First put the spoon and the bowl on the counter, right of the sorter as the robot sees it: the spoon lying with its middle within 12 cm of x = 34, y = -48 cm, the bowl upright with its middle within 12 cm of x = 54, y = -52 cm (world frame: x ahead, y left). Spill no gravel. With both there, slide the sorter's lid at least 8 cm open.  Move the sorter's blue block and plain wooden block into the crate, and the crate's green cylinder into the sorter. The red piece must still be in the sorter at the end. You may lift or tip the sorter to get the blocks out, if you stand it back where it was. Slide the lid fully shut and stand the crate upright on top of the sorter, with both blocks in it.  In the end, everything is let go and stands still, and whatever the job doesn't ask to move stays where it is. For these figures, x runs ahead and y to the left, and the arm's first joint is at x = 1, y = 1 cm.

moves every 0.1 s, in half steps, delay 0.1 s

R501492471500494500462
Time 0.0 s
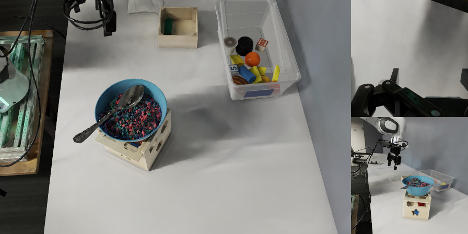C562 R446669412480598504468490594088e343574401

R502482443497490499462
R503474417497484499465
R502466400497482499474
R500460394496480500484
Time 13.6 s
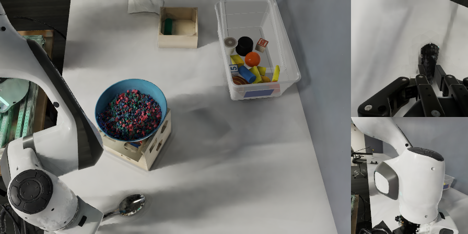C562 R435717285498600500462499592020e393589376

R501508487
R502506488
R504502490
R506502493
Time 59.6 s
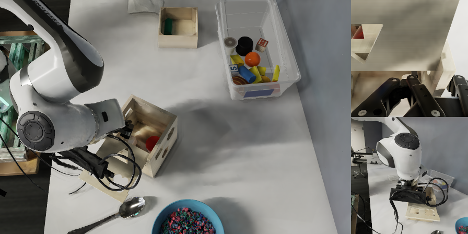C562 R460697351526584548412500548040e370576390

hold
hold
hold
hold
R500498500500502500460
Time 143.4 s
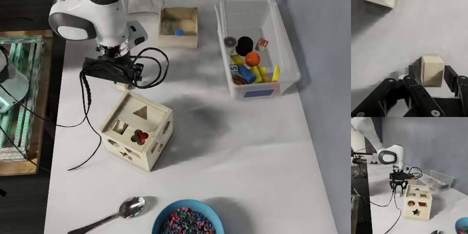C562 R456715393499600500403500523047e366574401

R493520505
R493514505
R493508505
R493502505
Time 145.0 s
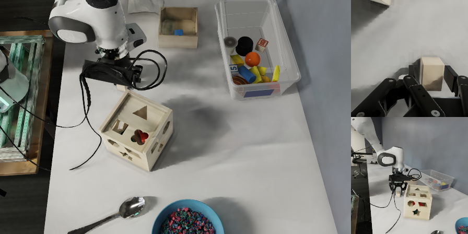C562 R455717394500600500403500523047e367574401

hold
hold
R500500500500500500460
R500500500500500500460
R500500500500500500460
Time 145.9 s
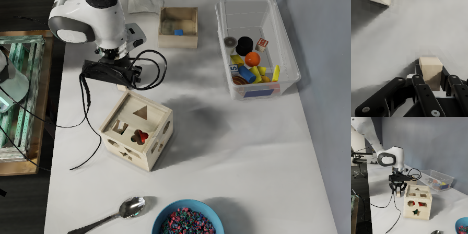C562 R455717394500600500403500523028e367574401

R500502500
R500502500
hold
hold
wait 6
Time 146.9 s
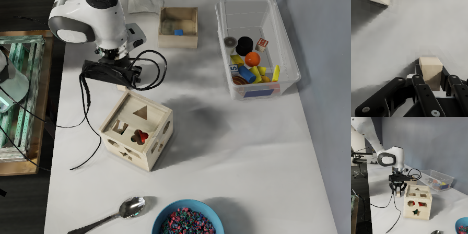C562 R455717394500600500403500523028e367574401

R503472503
R507442508
R533420538
R554404569
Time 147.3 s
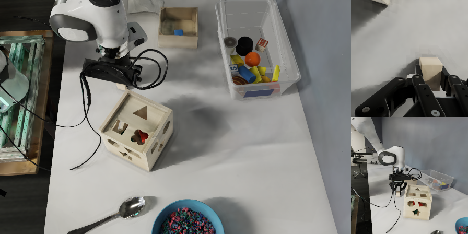C562 R455715394498600501403498522028e366574402

R563416584
R563436591
R560454583
R542474556
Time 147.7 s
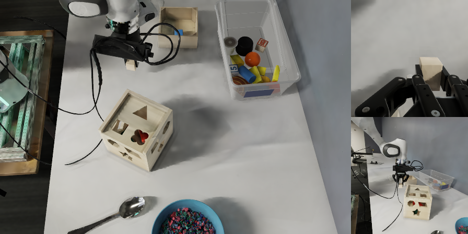C562 R463703406499600501402499520028e364574403

R548484554497506499490
R552490559497506499490
R561488570
R551492557
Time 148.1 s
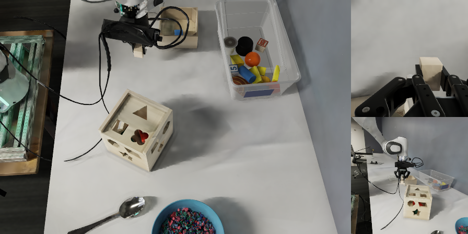C562 R469700415500600501402500520028e367574404

R555494560
R557496561
R564496571
R553498556
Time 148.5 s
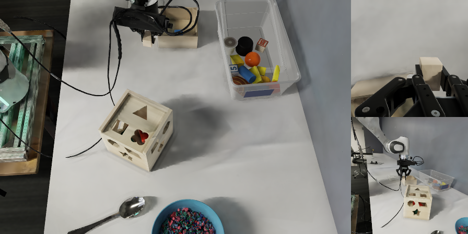C562 R476699424500600501402500520028e372576406

R557500559
R560500562
R566498570496506500490
R555500555
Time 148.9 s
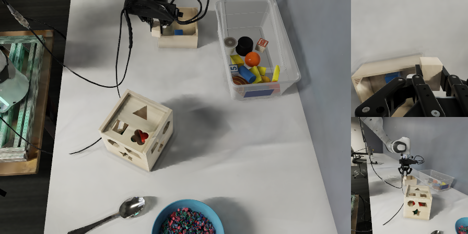C562 R483698434500600502402499521028e379578409

R558500556
R562500557496504500490
R570498564495504498490
R558500552495504498490
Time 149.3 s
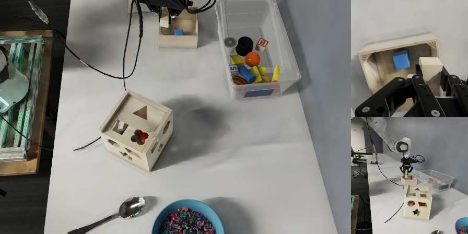C562 R489698443499600502402499521028e386581411

R554526547495504498490
R549548540495504498490
R548560537495504498490
R540566525495504498490
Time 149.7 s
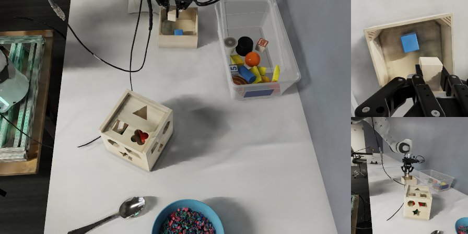C562 R495702452498600502402497521028e393585414

R535560516496504495490
R531552507497504493490
R525542503497506493490
R522526502497506493490
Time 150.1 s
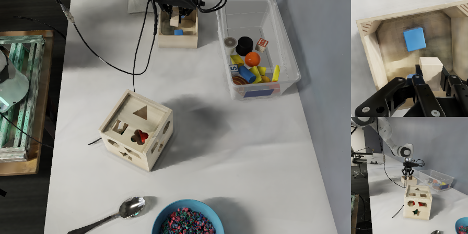C562 R497710454496600501402496521028e399589416

R522520500499504492490
R522518502498504490490
R522518500498504490490
R519522499497504493490
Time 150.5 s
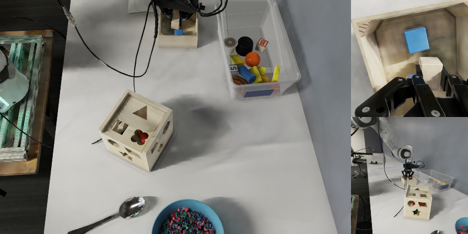C562 R497713454496600501402496521028e401590416

R517522499497504493490
R517520499497504493490
R519514499499504492490
R519508499499504492490
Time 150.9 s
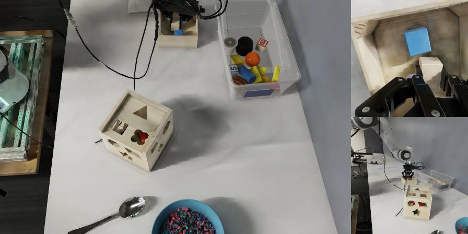C562 R497716454496600501402496521028e402591417

R519504499498504490490
R517504499499504492490
R516506498497504493490
R516504498497504493490
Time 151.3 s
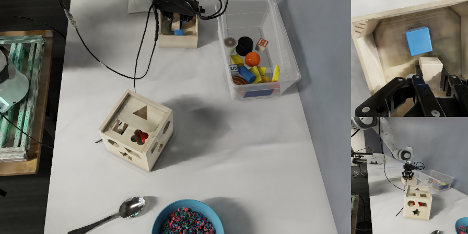C562 R498716454497600501402497521028e402591417

R513504499498504494490
R507504501
R503504501501502497514
R500504500502500499511
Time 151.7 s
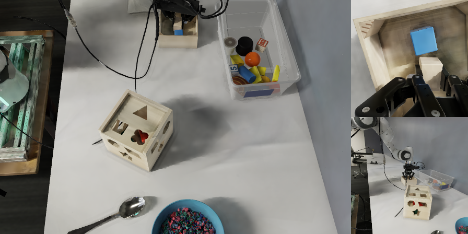C562 R500716454500600500403500523028e403592417

R499504498500500500511
R497502497500500500505
hold
R497496499
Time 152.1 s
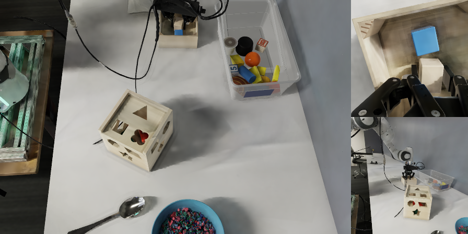C562 R500717454500600500403500523039e403592417

R497496499
R497496499
R497496499
R497496499
R497496499
R497496499
R497496499
R497496499
R497496499
R497496499
R497498499
hold
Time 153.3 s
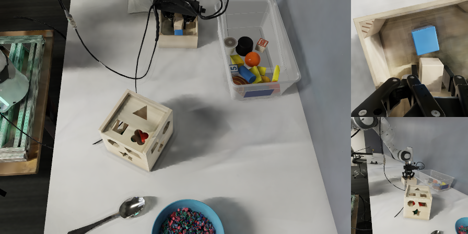C562 R500716454500600500403500523039e403592417

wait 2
R500478500
R500454500
R482426494500494500491
R461404488499488503491
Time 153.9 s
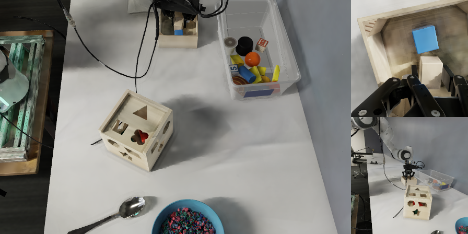C562 R500713454502600500403502523037e400589416

R440414481500482504492
R431434479500478504500
R431460479500478504500
R436478481502482506500
